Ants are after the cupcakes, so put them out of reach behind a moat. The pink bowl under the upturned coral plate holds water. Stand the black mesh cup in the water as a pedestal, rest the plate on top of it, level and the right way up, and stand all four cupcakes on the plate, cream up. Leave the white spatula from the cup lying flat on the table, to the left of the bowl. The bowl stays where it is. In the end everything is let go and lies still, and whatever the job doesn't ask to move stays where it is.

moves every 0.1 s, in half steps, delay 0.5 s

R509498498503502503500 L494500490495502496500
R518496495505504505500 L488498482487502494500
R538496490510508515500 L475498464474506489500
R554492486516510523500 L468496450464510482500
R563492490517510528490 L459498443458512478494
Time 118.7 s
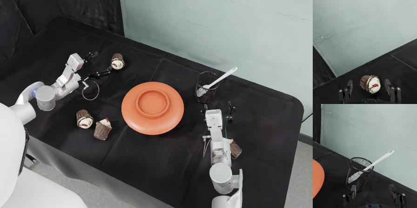C557 R551687369510512599595469494072e533660226 L447689421563512576571532437072e358659310

R561490496517510529490 L460496441454512477494
R552484516516506533483 L463498444454514479490
R539480531515500535488 L467496447454514477493
R523478544511496534485 L468498450454514477490
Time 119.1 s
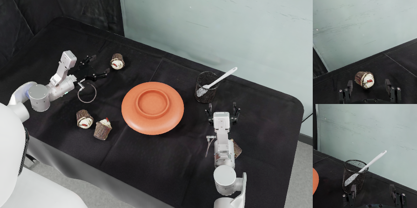C557 R556685367513506599597477489072e532660227 L445689415567518572570516430072e353657307

R514482549509494534490 L470500450454514479493
R502484552505490535490 L471502453452514479490
R497486549501488535494 L471502453452514479493
R496484545497486532500 L473504455454514479489
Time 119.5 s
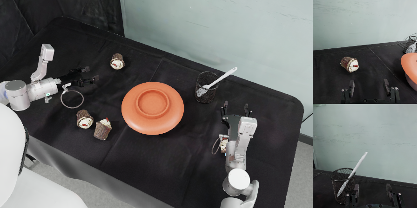C557 R567684368517499599599502483056e530662231 L438688403578527557562478425062e342651302

R495488542495484532500 L475504456454516479492
R497490534494484529500 L478506459452516479490
R498492531493486527500 L482504460452516479494
R501492521495490519500 L486504461454516479500
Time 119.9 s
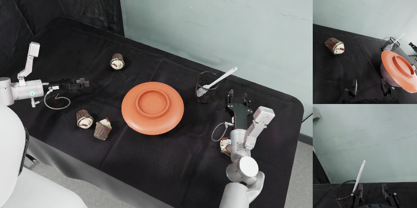C557 R568681378511498599595529490041e530662241 L433688392588529537547441434051e337646301

R500492515497494512500 L489506464454516479500
R500496506 L492504469455514482500
R501496502 L493504473457512482500
L496502482470510488500
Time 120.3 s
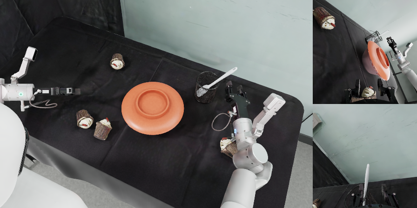C557 R566680385499504600587550499040e532659249 L429688381596522515527415456039e336644303

L498504491483506493500e503492526
L501498498493502496500e497488518
L498504499
hold
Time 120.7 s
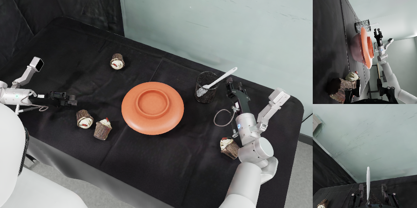C557 R566680387495506600583556501040e533657253 L427689373600510498509402486037e338644308

hold
hold
hold
hold
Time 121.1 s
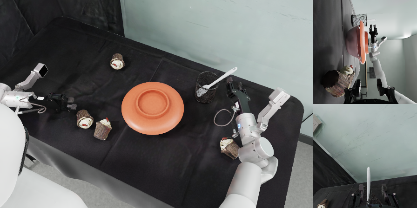C557 R566679387495506600583556501040e533657253 L426689371600504493504400497037e339644312

R499500512
R496502522502500501500
R493500540
R492502552502500499500
R493496550
R493498540
R498498531
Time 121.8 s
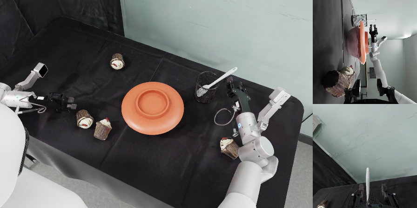C557 R567680389495506600582557501040e533656255 L426689371600504494504400497037e339644312

R497500526
R498500516502500501460
R498498508502500501460
R499500502501500498474
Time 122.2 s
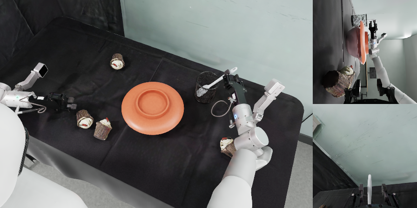C557 R566680397495504600582557502040e531653265 L426689371600505494504400497037e339644312

R500500500501500498491
R498502499500500500491
R498502499500500500491
R500484500
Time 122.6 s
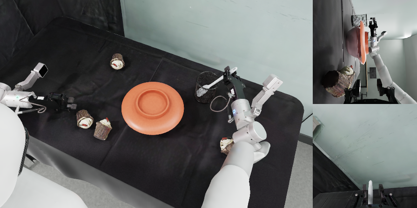C557 R565680401495504600582557502018e531649271 L426689371600505494504400497037e339644312

R502466501
R507446498
R505438497
R503460497
R503488497
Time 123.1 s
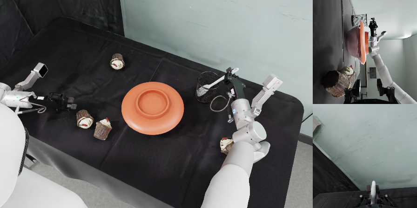C557 R565679402495504600582557502009e531649271 L426689371600505494504400497037e339644312

R503504497
R502502499
hold
hold
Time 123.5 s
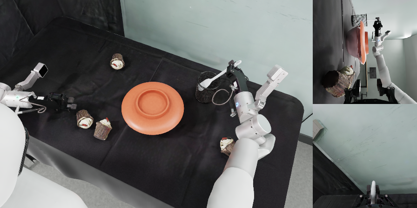C557 R565670402495503600582557502009e532651267 L426689371600505494504400497037e339644312

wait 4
R501486498
R501470498
R496430499504498495491
R492400500505498491491
R470386496514494473491
R448386492518490455491
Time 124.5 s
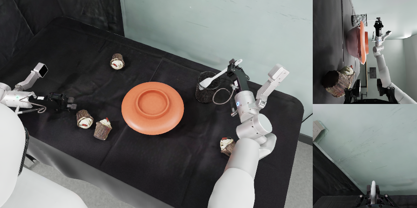C557 R565669402495504600582557502009e533651266 L426689371600505494504400497037e339644312

R419424492516486448491
R401452492515486444491
R382490491509484442491
R378506490508482442491
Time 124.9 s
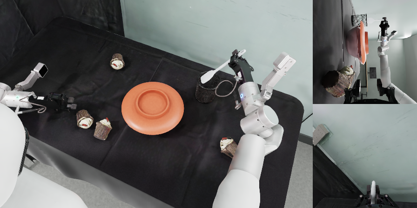C557 R564654401494502600586552504009e535651263 L426689371600505494504400497037e339644312

R374524491505482443491
R374534491505482445491
R372544492504480449491
R376548491504480449491
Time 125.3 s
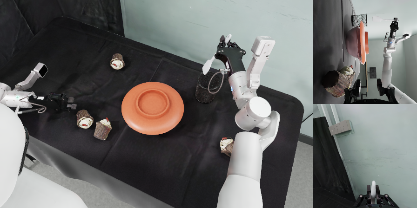C557 R548640400484495599598514516009e537652258 L426689371600505494504400497037e339644312

R378552492501480451491
R380552492501482451491
R381554495502480453491
R377558493502478453491
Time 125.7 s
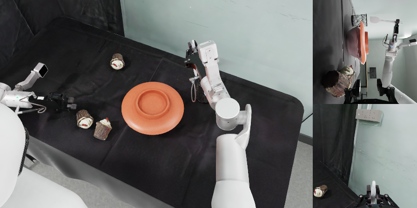C557 R523646398471500596592473528009e538652255 L426689371600505494504400497037e339644312

R383560495502480453491
R384562493500478454491
R386566494500478454491
R389570495501478452491
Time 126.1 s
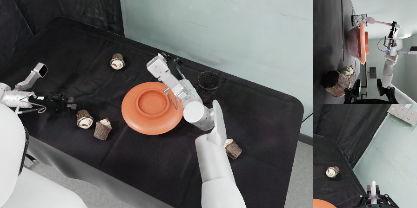C557 R500658396462513592572442538009e538652257 L426689371600505494504400497037e339644312

R389574495499476450491
R391574495499474450491
R396576494502472449491
R402580496500472448491
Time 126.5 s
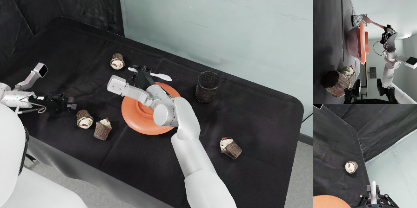C557 R478672395456527586541421546009e535651264 L426689371600505494504400497037e339644312

R416584496500476454491
R428582497501478459491
R459566497500488477491
R479542501500494494491
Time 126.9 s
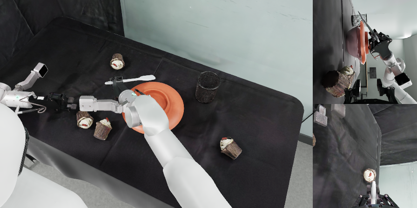C557 R457688394455544578502413550009e527649274 L426689371600505494504400497037e339644312

R496532501
R495524496
R494510498500500500517
R494504498500500500517
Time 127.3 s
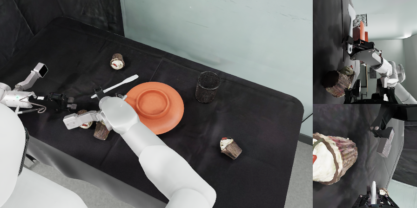C557 R442705393460557571468418548009e516647284 L426689371600505494504400497037e339644312

R494500498502498501514
R496500499
hold
hold
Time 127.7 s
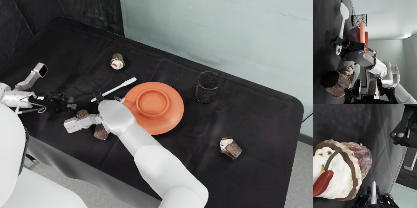C557 R441711393460558571466419548010e513648285 L426689371600505494504400497037e339644312

hold
hold
hold
hold
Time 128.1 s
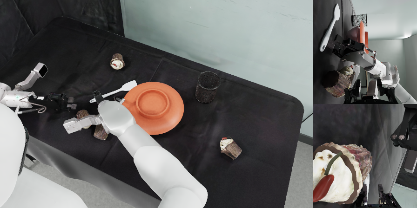C557 R441711393459558571467418547025e512648285 L426689371600505494504400497037e339644312

hold
R501494496
R504488493
R513470483498502501500 L508496502
R521452475495504503500 L514492502
R550426493484518512500 L534480503502500501500e495490509
R575412512471530523500 L551476504501498502500e497490510
R596410528470534525500 L565482505503502505500
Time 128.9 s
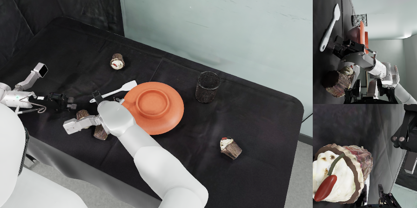C557 R440711392459558571466418547025e514648285 L426689371600505494504400497037e339644312

R606422529472534526500 L575488508
R612436522472536526505 L581496514499504498500
R617444519473538524505 L580508518499506498500e553524539
R620452516475540524505 L571520521499506498500e559518549
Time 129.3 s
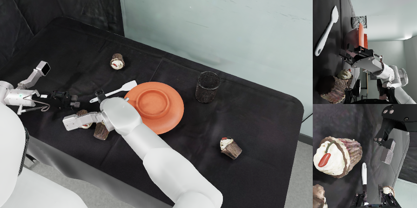C557 R447702388461563567476423559025e521646282 L431688372600506495506400497037e339644313

R623456513477540525500 L565526522499508498500
R626464509479540525500 L558528516497510495500
R626468508479540525500 L552524514496510493500
R628476502481540526500 L541520509495510495500
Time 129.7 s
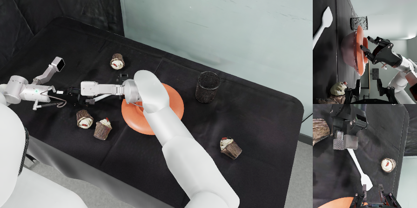C557 R468688392465571561506437577027e528641281 L445687375599508493508400496037e345647316

R628478502484540527500 L536516506495510495500
R630488496486540527505 L524510502497506495500
R628492494486538527505 L516506500e523490523
R619502491488536528500 L508502500e508488517
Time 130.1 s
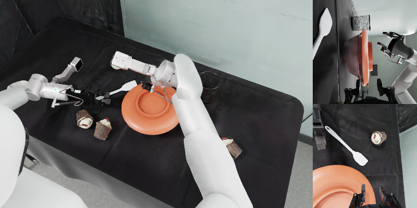C557 R492681394468576557539456581031e534638280 L457693378599506487505400497037e358651325

R610506493491534526500 L501504498
R585514494493530525500
R565518497496526524500
R535516499498518516500
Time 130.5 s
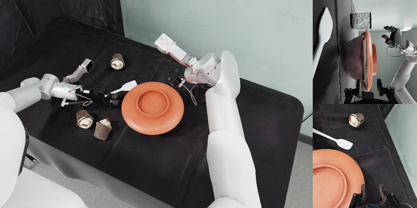C557 R518679393468576556567476570033e538635277 L462696379598502482502400500037e368651331

R513514499499510510500
R498506501498504506500
Le502494509
R498496501 Le502494509
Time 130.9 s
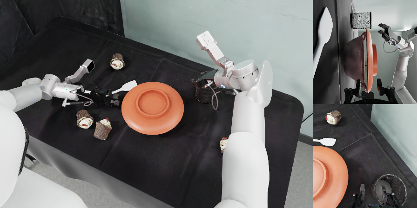C557 R538681392468574559584494554035e540634276 L463696379598502482502400499037e369650333

R499496502
R499496502
R499496502
hold
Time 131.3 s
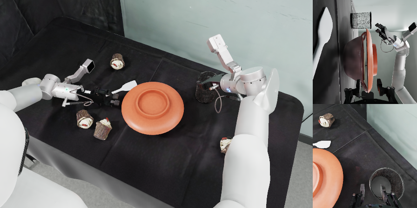C557 R541684391467573560588500548035e540635276 L463696379598502482502400500037e369649333

hold
hold
hold
R499508502 L508498500499500498500
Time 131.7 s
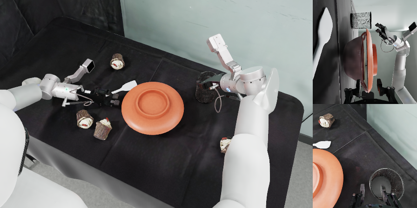C557 R541683392467573560588500548035e540635276 L463696379598502482502400499037e368649334

R498518506 L516494500499498496500
R495532511 L530494496
R494542513 L536498491
R493540511 L534500489
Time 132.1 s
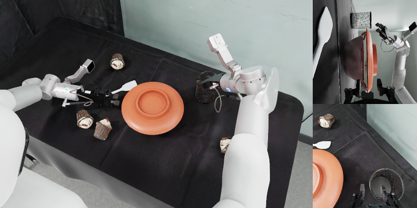C557 R541683392467573560588500548035e540635276 L463696379598502482502400500037e369649334

R496532507 L527500491
R498526508 L522498494
R498524508 L522498494
R499514504501500498465 L514498495500500500463
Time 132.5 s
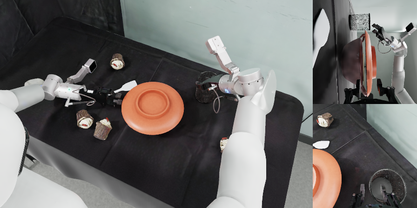C557 R540688393467573560588501548035e538635278 L466696380599501483501400500037e370649334

R500504500501500498465 L507498496501500498463e502494507
R500502500500498500477 L503500497499500498477e502494507
R502504499500500500495 L499508498499502502489
R502504499501500498495 L497508497499502504489
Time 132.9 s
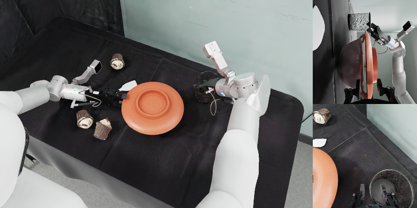C557 R539694395467573560588501548035e535635281 L471696379599501483501400500037e372650334

R501504498500500500495 L499508496499502504489
R503488497 L504488495499500498490
R502472499 L507468496500500494490
R502450501 L516432494498500485490
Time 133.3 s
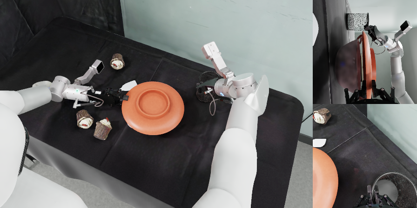C557 R539695396466572560588501548006e534635282 L473694378599499483498400500012e373650334

R499438504 L524404496496500478490
R501456504 L524408496494502476492
R501480504 L519418497496502476495
R499494502 L515444500498500483495
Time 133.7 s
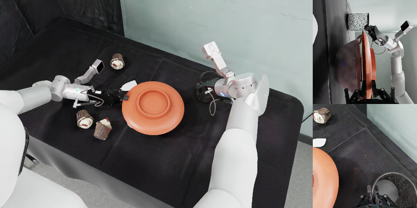C557 R539694395467573560588501548006e535635282 L473693378598499483499400500012e372650334

R499496502 L509470498498500491495
R499496502 L504486501
R499494502 L502486501
R499496502 L501486502
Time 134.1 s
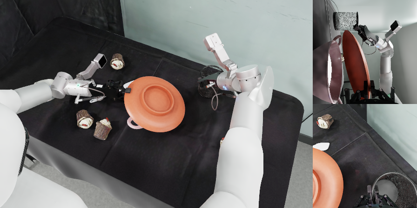C557 R539686395467573560588500548006e537633280 L477679377597486483486401503006e370650333

L501488502
L501490502
L501494502
L502496501
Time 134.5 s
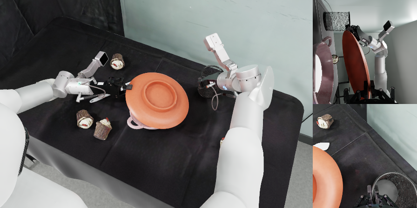C557 R539686395467573560588501548006e537633280 L478675377597482483483402503006e370650333

hold
hold
hold
L498496499508500502495
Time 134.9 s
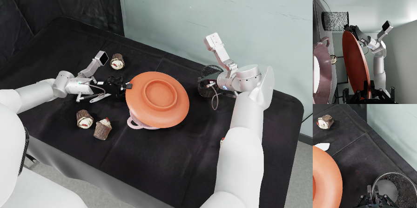C557 R539686395467573560588501548006e537633280 L478674377597481483481402504006e370650333

L496492501514500504495
L485484502530500510495
L479478502544500514495
L464466505552500514495
L453464504556500515495
L446464506558502514495
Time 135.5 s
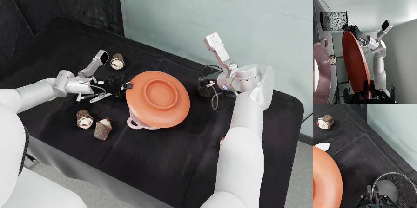C557 R539685395467572560588500548006e537633280 L479673376597482482481402501006e369649333

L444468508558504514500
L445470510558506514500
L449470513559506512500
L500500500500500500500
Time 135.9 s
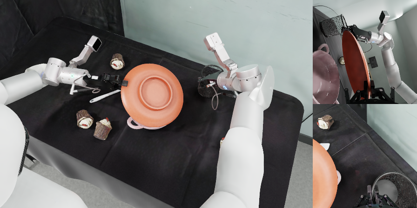C557 R539685395467572560588500548006e537633280 L474668376598497478491405470005e360643334

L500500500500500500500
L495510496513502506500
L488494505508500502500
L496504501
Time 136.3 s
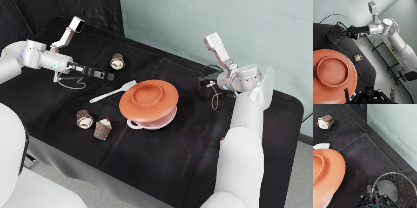C557 R539685395467572560588500548006e537633280 L463661378596516478497426433000e349634334

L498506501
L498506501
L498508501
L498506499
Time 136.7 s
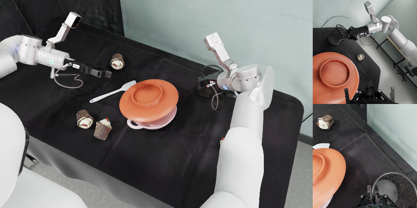C557 R539685395467572560588500548006e537633280 L463660378596517478496430429000e347632334

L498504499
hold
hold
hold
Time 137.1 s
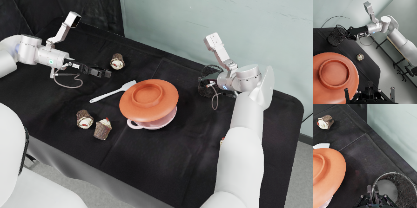C557 R539685395467572560588500548006e537633280 L463660378596517478496430429000e347632334

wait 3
L499512502494498498514
L499524504488496499507
L491558510473492499536
L484580512461490498531
L477600515451486497540
L477600516447484496529
L480596513447482498527
